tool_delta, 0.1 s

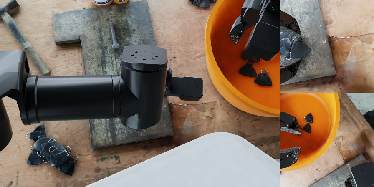R 241 627 320, 0 100 0, -91 0 42, 32. L 5 816 219, 0 100 -1, -8 -1 -100, 53. Camera 839, 0 95 31, 100 0 0

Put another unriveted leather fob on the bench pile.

R500500500500500500501 L500500500500500500459
